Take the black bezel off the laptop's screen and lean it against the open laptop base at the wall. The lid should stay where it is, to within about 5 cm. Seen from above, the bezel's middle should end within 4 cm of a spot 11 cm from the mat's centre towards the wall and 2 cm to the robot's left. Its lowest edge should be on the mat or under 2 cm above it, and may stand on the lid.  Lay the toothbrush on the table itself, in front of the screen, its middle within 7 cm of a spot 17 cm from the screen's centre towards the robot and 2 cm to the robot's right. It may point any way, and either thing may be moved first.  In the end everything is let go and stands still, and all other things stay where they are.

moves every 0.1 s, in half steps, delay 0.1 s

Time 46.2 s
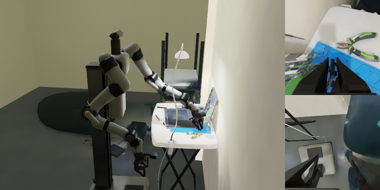C520 R505742576534594493480500402089e422651598 L606713659528584453407512465021e516627701

L500508500
L498508500
L500508498
L500508500
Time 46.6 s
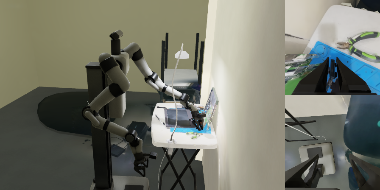C520 R505742576534594493480500402089e422651598 L607714659528584453407512465021e517627699

L498508500
L500500500
L500500500
hold
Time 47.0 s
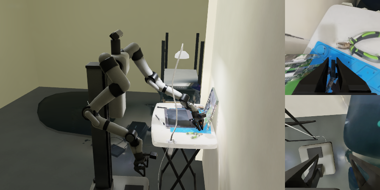C520 R505742576534594493480500402089e422651598 L607714659528584453407512465021e517627699

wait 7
L498498500500500500494
L496498500500500500494
L498498502498500500492
L498498500498500500495
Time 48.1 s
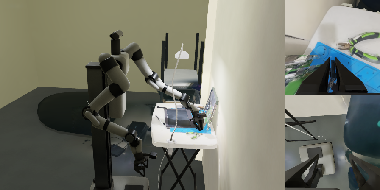C520 R505742576534594493480500402089e422651598 L607714659528584453407512465013e517627699

hold
hold
hold
hold
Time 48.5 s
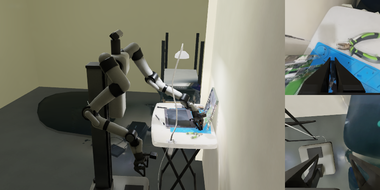C520 R505742576534594493480500402089e422651598 L607714659528583453407512465011e517627699

hold
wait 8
L502500496
L503498490
L503498490
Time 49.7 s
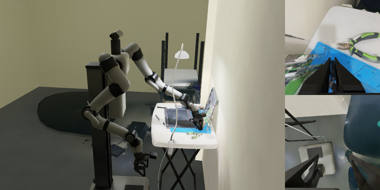C520 R505742576534594493480500402089e422651598 L607714659528583453407512465011e517627699

L503500486500496500500
L505498486500492500500
L505498488498480502500
L503498492498470502500
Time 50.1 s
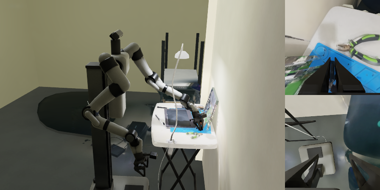C520 R505742576534594493480500402089e422651598 L608714657532584455411510456011e517628698

L502498494498468502500
L502498496496466504500
L502498502496464504500
L502496500496464504500
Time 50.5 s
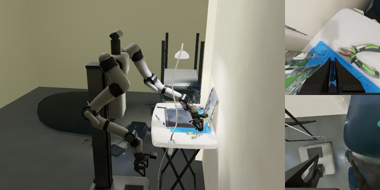C520 R505742576534594493480500402089e422651598 L608714658539584463424507436011e514632697

L502496496496466502500
L504496494494466502500
L504498496492466503500
L504496498490466503500
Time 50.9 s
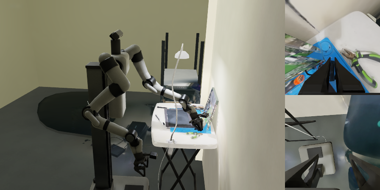C520 R505742576534594493480500402089e422651598 L608714658546584470441503419011e512635694

L502496498490466503500
L502496496490466503500
L502496496490466503500
L502494494490466503500
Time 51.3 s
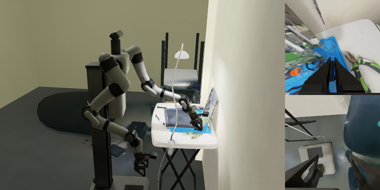C520 R505742576534594493480500402089e422651598 L608714660550583476460498408011e510638690

L502494496492466503500
L502496496492466503500
L502496494490470503500
L502498494490472503500
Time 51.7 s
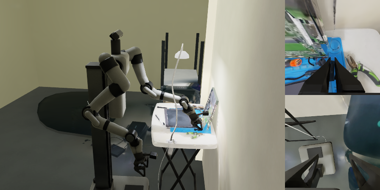C520 R505742576534594493480500402089e422651598 L609714661554583484485492402011e508641684

L502496494494484500500
L501496492e497502480
L500498496e497502486
L502498494
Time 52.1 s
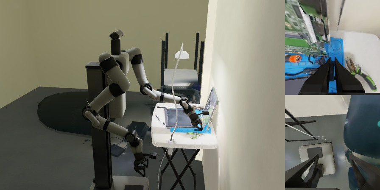C520 R505742576534594493480500402089e422651598 L609714661555582486489490401011e507641681

L502496494
L502496496
L502496500
hold
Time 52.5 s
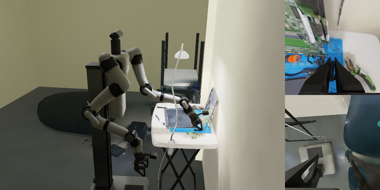C520 R505742576534594493480500402089e422651598 L609714660555582486489490401011e507641680

hold
L502498500498490500500
L504498500494482500500
L502500496494486500500
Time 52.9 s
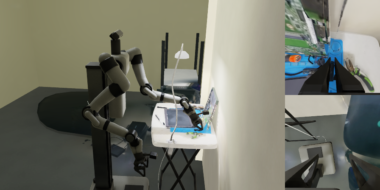C520 R505742576534594493480500402089e422651598 L610713660556582487495488401011e507641679

L498504494496492500500
L496504500500496500505e493502480
L496502500500498500505e493504480
L486486499500500504505
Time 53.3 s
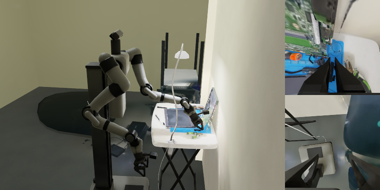C520 R505742576534594493480500402089e422651598 L610714660556582489499487401014e507642676

L480466501503502508500
L463462517507502514506
L444472532509502521505
L454494529509500517500e477514486
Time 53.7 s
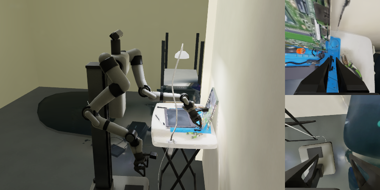C520 R505742576534594493480500402089e422651598 L602707662546588491498490400020e503644675

L452500529509500515508e479512481
L438498524505502522508
L440496530507500522505
L448498532509502517508
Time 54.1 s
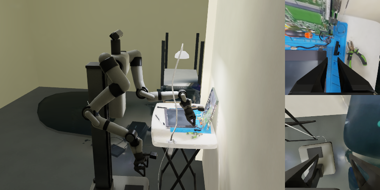C520 R505742576534594493480500402089e422651598 L591706667533594493498494400029e499647675

L450500531509502515508
L456500529509500513505
L465500522507500512500
L475498518505500508500
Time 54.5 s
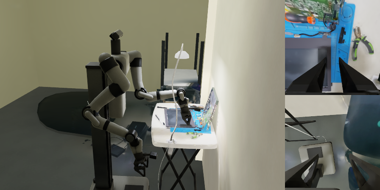C520 R505742576534594493480500402089e422651598 L583706670524597496496497400035e497649677

L481502517504498504500
L483508513e487504491
L483512509504498504500
L482510507
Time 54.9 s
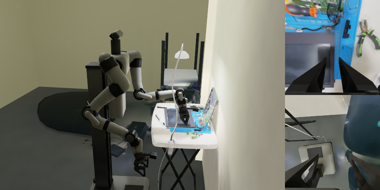C520 R505742576534594493480500402089e422651598 L580708673522597499497500400035e495650677

L488506503
L486508505500500502500
L490506507
L494500506
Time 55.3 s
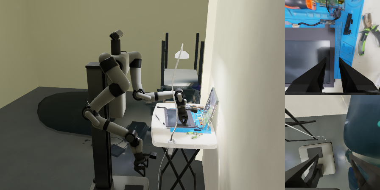C520 R505742576534594493480500402089e422651598 L578709672521598499496500400035e494650677

L496498504
L496498502
L498500502
L498500504
L498498504
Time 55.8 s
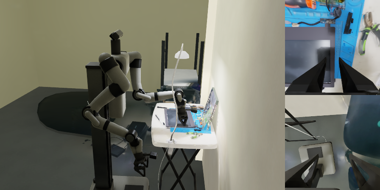C520 R505742576534594493480500402089e422651598 L578709672521598499496499400035e494650677

L498498504
hold
hold
hold
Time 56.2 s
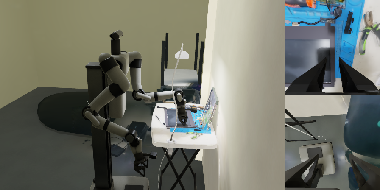C520 R505742576534594493480500402089e422651598 L578709673521598499496500400035e493651677

L498504500
L494510500
L494512500
L496510500
L500510500
L500510502
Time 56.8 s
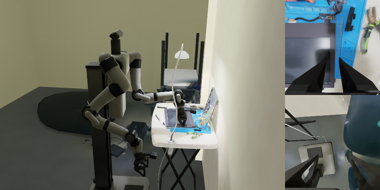C520 R505742576534594493480500402089e422651598 L577711673521598499497499400035e492651677

L500512500
L500514500
L500514500
L500512500
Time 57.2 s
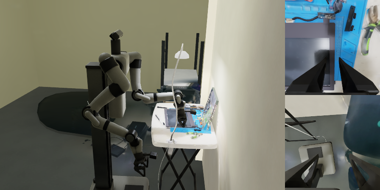C520 R505742576534594493480500402089e422651598 L576713672521598499496500400035e492651677

L500512502
L500500500
L500500500
hold
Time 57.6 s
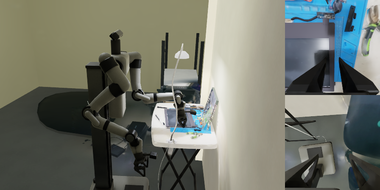C520 R505742576534594493480500402089e422651598 L577713672522598499496500400035e492651677

hold
L500500502500500500465
L500500502500500500465
L500500500500500500480
L502498500500500500488
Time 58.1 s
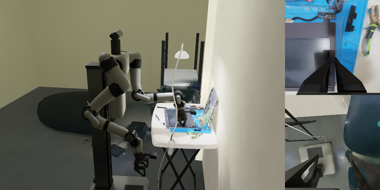C520 R505742576534594493480500402089e422651598 L577713672522598499496500400013e492651677

L500500500500500500488
L500500500500500500488
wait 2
L498488500
L498478500
L508466499500500494490
L518458499499502488490
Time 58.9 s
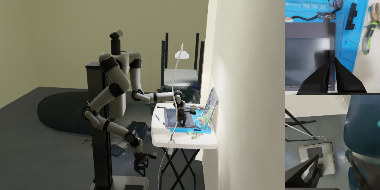C520 R505742576534594493480500402089e422651598 L576712673521598498497499400013e491651677

L532450498498502478490
L542446495498504470490
L548448497497504462490
L544454495497504462490
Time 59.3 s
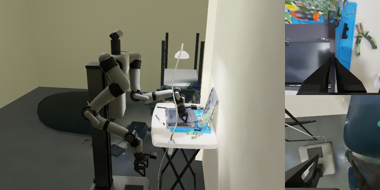C520 R505742576534594493480500402089e422651598 L584701673542591497495499400013e488653679

L542458493495504462490
L543454491495506462490
L545452491495506460490
L545454489495504460490
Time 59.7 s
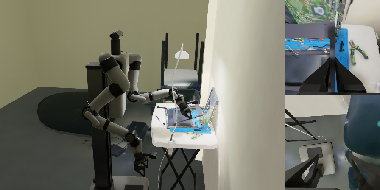C520 R505742576534594493480500402089e422651598 L593694672562579494492499400013e484655680

L543460489495504462490
L541462489495506462490
L543466491495506460490
L541474491495504462490
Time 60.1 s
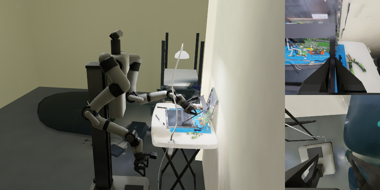C520 R505742576534594493480500402089e422651598 L603686670583555489488499401013e480656681

L539480489496504464490
L538480495496504466490
L524484496497504478490
L520486495499502482490
